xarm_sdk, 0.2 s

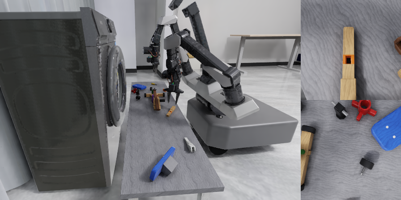R 236 -317 475, 1 0 -100, 13 -99 0, 37. L 183 64 356, 13 18 -97, 84 -54 2, 37. Camera 451 1023 770, -12 -92 -37, -99 13 -1
right.set_servo_cartesian([235.9, -317.4, 474.5, 179.9, -0.7, 7.2])
right.set_gripper_position(354)
left.set_servo_cartesian([183.3, 63.5, 356.1, 179.1, -12.9, 57.7])
left.set_gripper_position(356)

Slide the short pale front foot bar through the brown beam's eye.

right.set_servo_cartesian([235.9, -317.4, 474.5, 179.8, -0.8, 7.3])
right.set_gripper_position(367)
left.set_servo_cartesian([182.8, 69.9, 338.0, 180.1, -13.2, 57.1])
left.set_gripper_position(368)
